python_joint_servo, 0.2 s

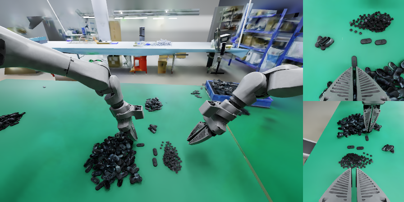R joints 62 -71 -154 -116 46 -9 49, 262 -157 129, -3 54 -84, 100 8 2, 12. L joints -43 43 133 -111 -61 38 -29, 332 115 61, 5 -23 -97, -100 -4 -5, 7. Base. Camera -117 23 593, 84 1 -54, 1 -100 0
right.servo_j([1.076, -1.231, -2.687, -2.020, 0.798, -0.149, 0.847])
right.gripper.move(0.012)
left.servo_j([-0.751, 0.754, 2.320, -1.931, -1.061, 0.663, -0.515])
left.gripper.move(0.007)
base.move(0.000, 0.000, 0.000)

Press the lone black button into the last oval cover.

right.gripper.move(0.014)
left.servo_j([-0.729, 0.738, 2.290, -1.912, -1.078, 0.700, -0.514])
left.gripper.move(0.005)
